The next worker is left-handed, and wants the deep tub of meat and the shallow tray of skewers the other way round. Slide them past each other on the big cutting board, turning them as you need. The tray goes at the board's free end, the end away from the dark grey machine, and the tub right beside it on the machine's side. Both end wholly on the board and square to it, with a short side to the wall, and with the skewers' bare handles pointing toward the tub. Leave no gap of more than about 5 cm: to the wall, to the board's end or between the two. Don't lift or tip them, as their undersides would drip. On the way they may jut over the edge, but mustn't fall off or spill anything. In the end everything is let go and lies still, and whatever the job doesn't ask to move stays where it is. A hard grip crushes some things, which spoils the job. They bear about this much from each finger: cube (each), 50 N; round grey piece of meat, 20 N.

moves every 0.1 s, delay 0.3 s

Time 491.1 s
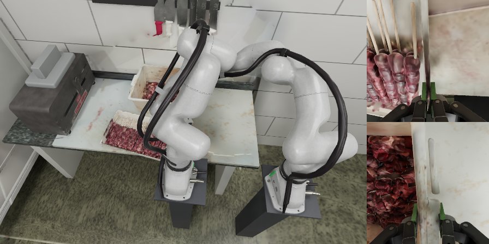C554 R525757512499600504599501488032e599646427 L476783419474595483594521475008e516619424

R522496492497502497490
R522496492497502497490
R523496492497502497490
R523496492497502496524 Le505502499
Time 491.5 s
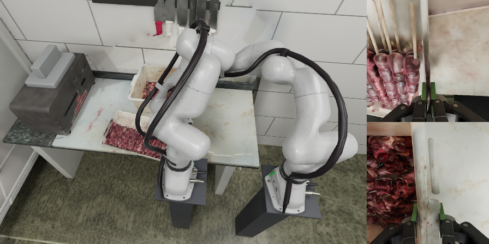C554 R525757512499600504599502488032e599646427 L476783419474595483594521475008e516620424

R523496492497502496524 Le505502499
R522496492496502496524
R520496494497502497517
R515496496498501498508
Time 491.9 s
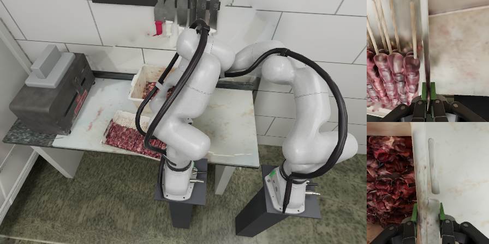C554 R526757512499600504599501488038e600646427 L476783419474595482594521475008e516620425

R510497498
R510497499
R510498499
R510498500
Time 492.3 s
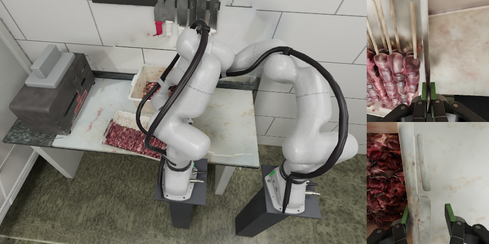C554 R528757510500600502599500487056e601644427 L476783419474595482594521475008e516620425

R510498500
R510498500
R510498500
R510498500
R510498500
R510485496
R510472493
R516453485
R522439478
R532446473
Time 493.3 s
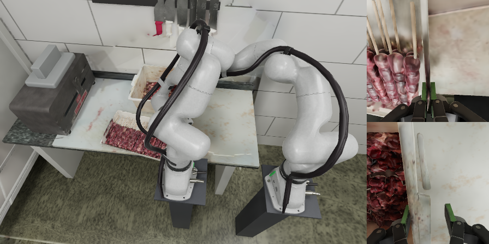C554 R529754509501600502599499487056e603639425 L476783419474595482594521475008e516620425

R536459470
R537474467
R523488475
R519493478500500504500
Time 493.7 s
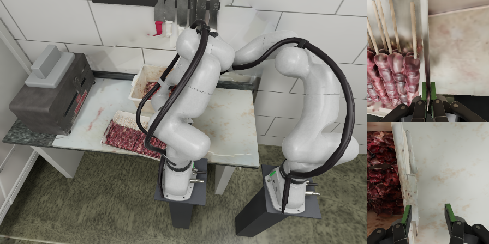C554 R537739504504600502599496487056e608629421 L476783419474595482594521475008e516620425

R518494480500499506500
R521494479500498506500
R514493486501497506500
R516491487501495506500e511478479
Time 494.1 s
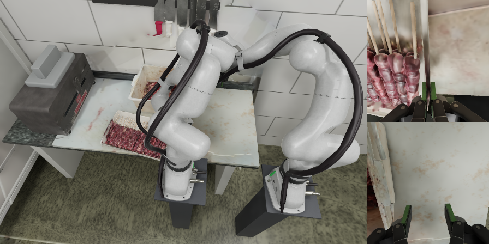C554 R550737496507600500599493485056e615618415 L476783419474595482594521475008e516620425

R517490486501493507500
R521489484502492507500
R513489490502493506500
R515488490502493506500
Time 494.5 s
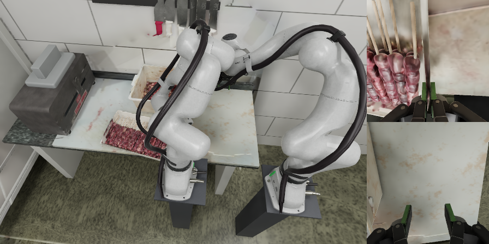C554 R560737489507600499599493486056e620612409 L476783419474595482594521475008e516620425

R515487489502492506500
R519487488502491507500
R512488494503492507500
R514487494503492506500
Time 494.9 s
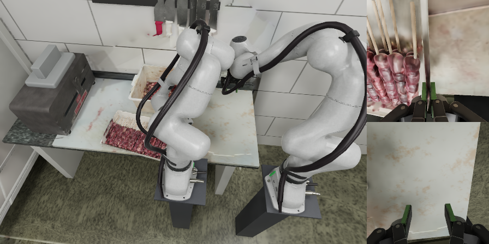C554 R570736482507600498599493491056e623606402 L476783419474595482594521475008e516620425

R515487493504492506500
R518486491504491506500
R511486497504492506500
R513485498504492506500
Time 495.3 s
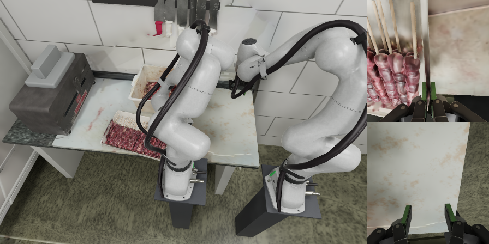C554 R581735476507600497600493496056e625601394 L476783419474595482594521475008e516620425

R514484498505492506500
R519483496505491506500
R512484502505492505500
R514483502506491505500
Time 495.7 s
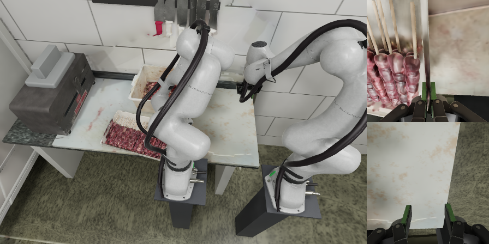C554 R590735469506600495600494500056e624597386 L476783419474595482594521475008e516620425

R515483502506491505500
R520483500506490505500
R514483506507491504500
R515483506507491503500
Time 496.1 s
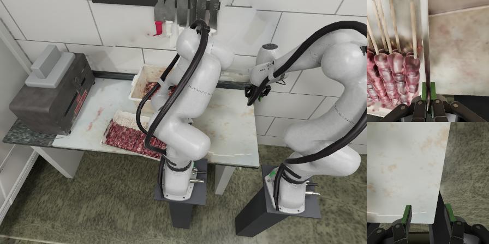C554 R600734462504600494600496504056e621594378 L476783419474595482594521475008e516620425

R517483506507490503500
R522483504507489504500
R516483509507491504500
R518483509507490503500
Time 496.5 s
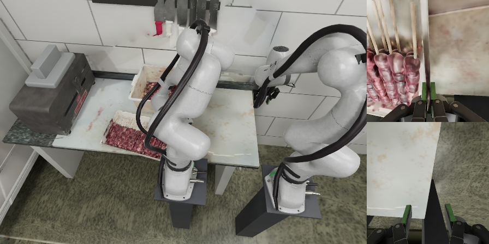C554 R610733456504600493600497509056e615592370 L476783419474595482594521475008e516620425

R520483508507490503500
R524483505507489503500
R515484509507490503500
R516484508506490503500
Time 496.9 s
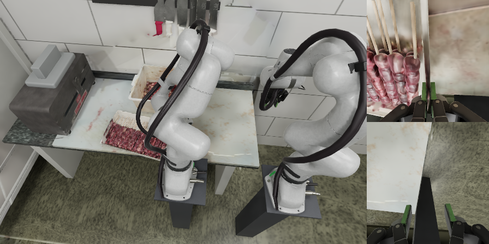C554 R620731450504600494599497513056e610591363 L476783419474595482594521475008e516620425

R517484508506489503500e501499486
R522484505506488504500
R514485509506490504500
R515485508505490504500
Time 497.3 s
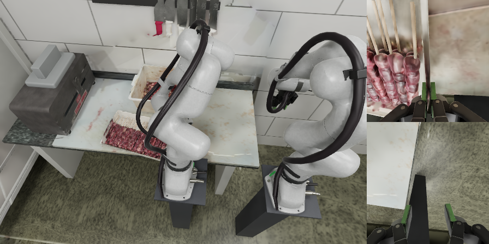C554 R630730444504600494598497517056e607591358 L476783419474595482594521475008e516620425

R517485507505489503500
R523484505505488503500
R517485510505489503500
R517485510505490503500
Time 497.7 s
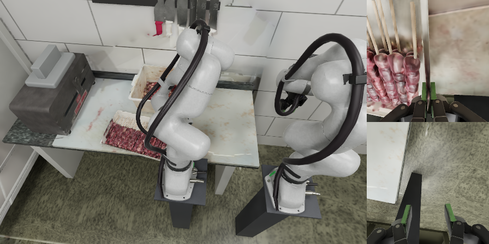C554 R641729438503600495597498523056e607591354 L476783419474595482594521475008e516620425

R517485512504490502500
R518485512504490502500
R518486513504490502500
R516486515504491501500
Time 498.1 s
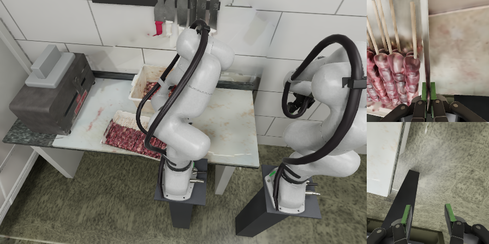C554 R647728433502600495596499527056e606591351 L476783419474595482594521475008e516620425

R514487516504491501500
R512487518504490500500
R512488519504490500500
R511488519504490500500
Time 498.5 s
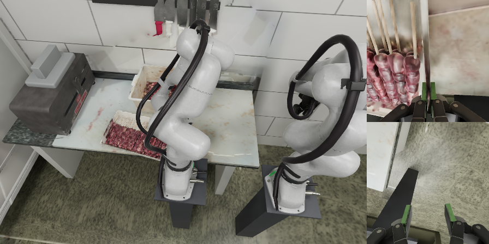C554 R651727430501600495595501530056e606591350 L476783419474595482594521475008e516620425

R512488519504491500500
R512488519504491500500
R510488520503492500500
R508488522503492500500
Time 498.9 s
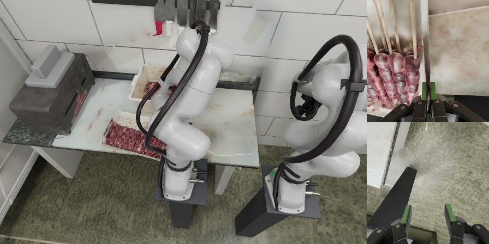C554 R654727429501600495594501533056e606591349 L476783419474595482594521475008e516620425

R506488523504493500500
R505488525504493500500
R504488525504494500500
R504489525504494500500
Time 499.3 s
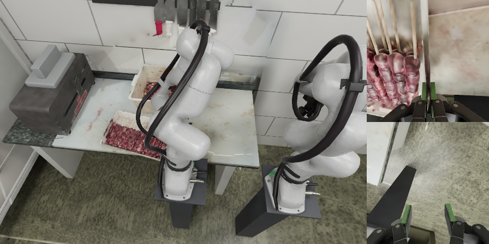C554 R655727428501600495594501535056e606591349 L476783419474595482594521475008e516620425

R503490523503495500500
R502493519503497501500
R500497512
R498502506
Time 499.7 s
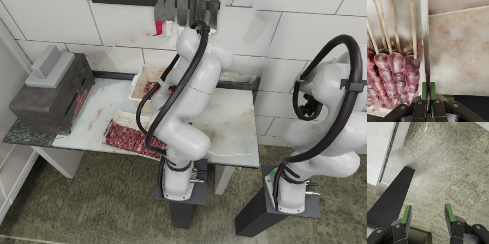C554 R656725431502600497592499538056e606591349 L476783419474595482594521475008e516620425

R497504503
R497504501
R497502501
R498500501
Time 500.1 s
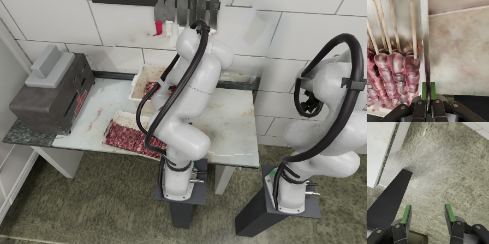C554 R657723433501600499592499540056e607591350 L476783419474595482594521475008e516620425

R498499501
hold
hold
hold
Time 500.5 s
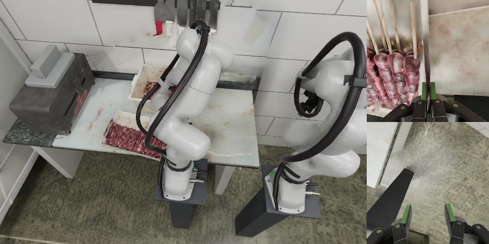C554 R657724434500600498592500540056e608591351 L476783419474595482594521475008e516620425

hold
hold
hold
L505498498e507499496
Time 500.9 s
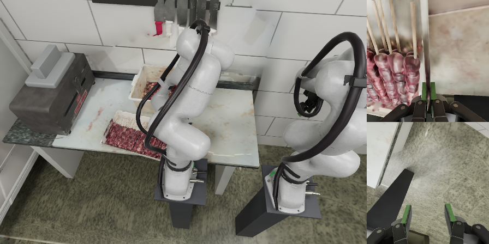C554 R656724434500600498592501540056e608591351 L476783419474595482594521475008e516620425

L512497496e507496493
L517497494501499501493
L521498492
L524498491501498500493
R500501498 L527498490e508493490
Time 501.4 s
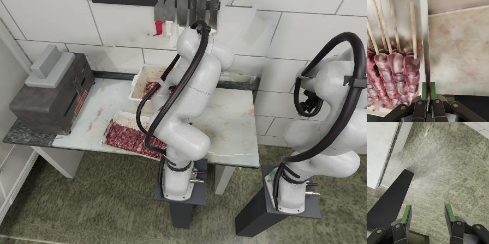C554 R656724434500600499592500540056e608591350 L476783419473595482594522474008e516621425

R500501498 L530498490501497498493
L532499490501497498493
L534497492501497498493
L538495492500497497493
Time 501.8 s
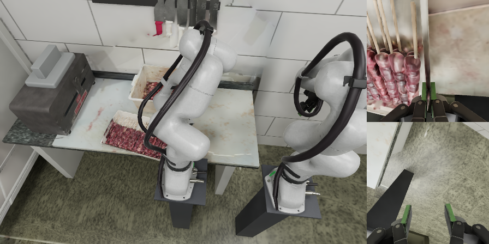C554 R656724434500600499592500540056e608591350 L477783418471594482594524475008e518621424

L541494492500497497493
L545491493501496496493e476473483
L548491493501496496493
L549490494502496494493
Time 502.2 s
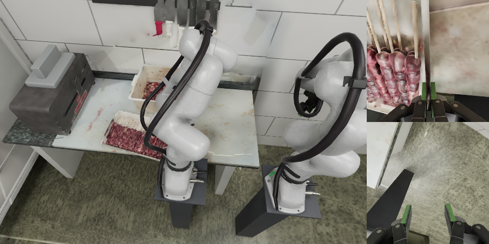C554 R656724434501600499592500540056e608591350 L477783418468593481593527475008e517619423

L551488495502495495493e475471479
L553488495502495495493e474470479
L552488496502496494493
L543488497503496495493
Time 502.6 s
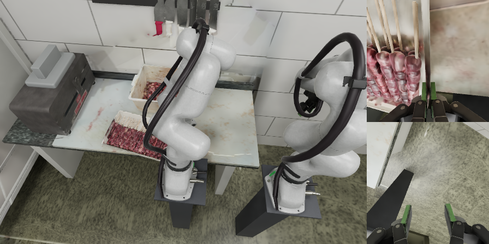C554 R656724434501600499592500540056e608591350 L481783417467592479593528475008e514617422

L536489498502496497493e490481483
L539489498502495497493e489481483
L539489498502496496493
L536489499503497496493
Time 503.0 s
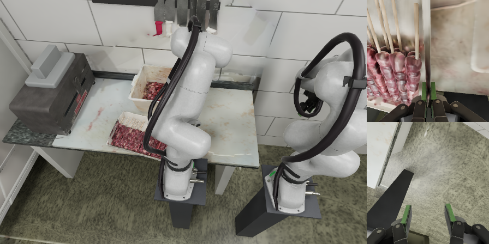C554 R656724434501600499592500540056e608591350 L486783416468592478593527477008e511615421

L532487500503497497493
L531487500502497498493
L531487500502496498493
L530487500502497498493
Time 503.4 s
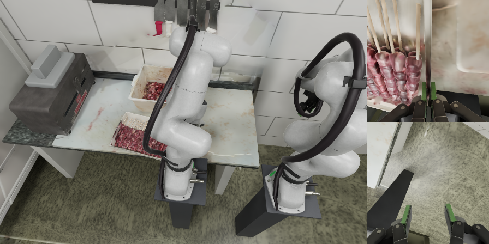C554 R656724434501600499592500540056e608591350 L492783416469592477594526478008e510613420

L528487501502497498493
L526487501502497498492
L525488502502498499492
L525488502503498499492
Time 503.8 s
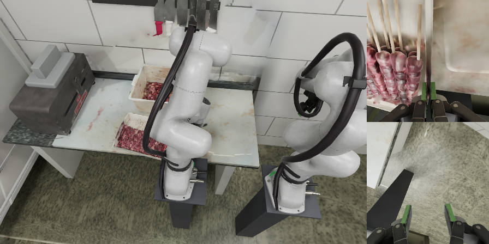C554 R656724434501600499592500540056e608591350 L496783415469592476594527480008e510613420

L525488502503498499492
L526488502503498499493e493487487
L527488503503497499493e493487487
L528488503503497499493
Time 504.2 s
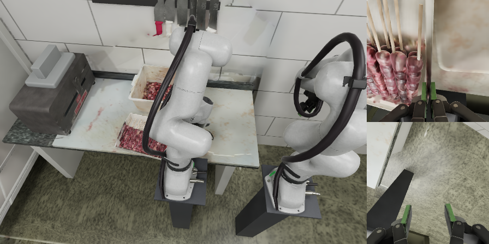C554 R656724434501600499592500540056e608591350 L499783415469592475594527480008e510613420

L528488504503496499493
L527489504504496499493
L527489504504496499493
L527489504504496499493
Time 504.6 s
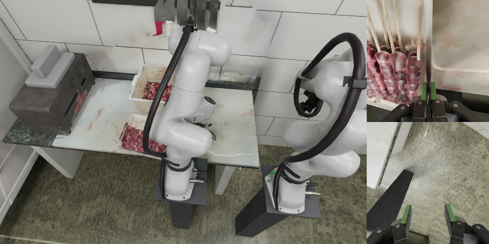C554 R656724434501600499592500540056e608591350 L503783414469591474594527480008e509612420

L527489504504496499493
L528489504504496499493
L528489503504496499493
L528489503504496499493
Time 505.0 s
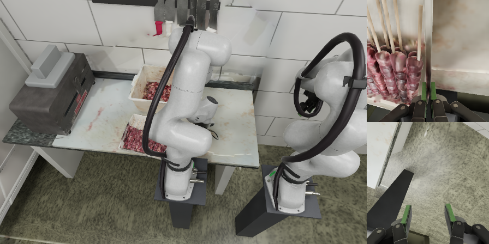C554 R656724434501600499592500540056e608591350 L506783414469591473595527481008e509612420

L527489503504496499493
L527490504504496500493
L526490504504496500493
L526490504504496500493
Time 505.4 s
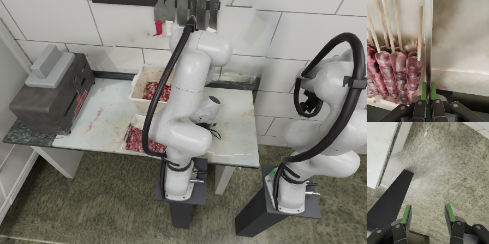C554 R656724434501600499592500540056e608591350 L510783414470591473595526482008e510612419

L526490503504496500493
L527490503504496500493
L527490503504496500493
L527491503504496500493
